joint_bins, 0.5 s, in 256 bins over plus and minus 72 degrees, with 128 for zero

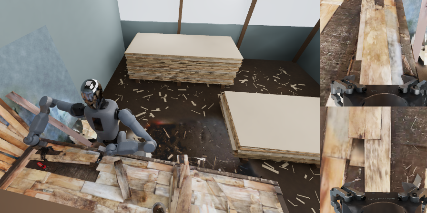R joints -142 12 86 95 -4 11 -63, 245 -562 46, 0 7 -100, 100 6 0, 103. L joints 21 -46 56 -123 -37 41 11, 198 -98 44, -5 -67 -74, -100 -2 8, 103. Camera 855 617 1481, -71 -9 -70, -12 99 0

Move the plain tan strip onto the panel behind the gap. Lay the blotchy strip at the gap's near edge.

128 127 127 127 128 128 129 193 128 128 129 129 129 127 127 232
